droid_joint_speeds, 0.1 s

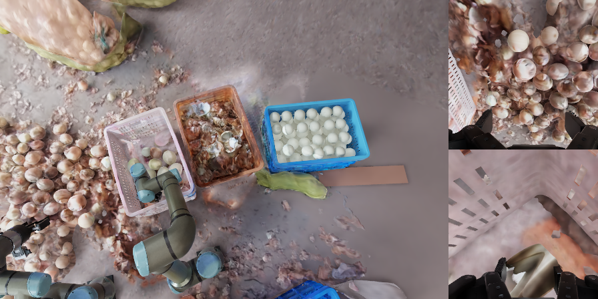R joints 101 -70 109 -111 -85 42, 418 -64 39, -33 3 -94, 49 86 -14, 54. L joints 72 -126 112 -103 -83 -15, 374 360 419, 46 -1 -89, 0 100 -1, 88. Camera 110 -401 1612, 30 -9 -95, -25 -97 1

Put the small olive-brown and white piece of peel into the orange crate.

[-0.07, -0.22, -0.27, 0.51, -0.02, -0.06, 0.84, 0.00, 0.00, 0.00, 0.00, 0.00, 0.00, 0.00]
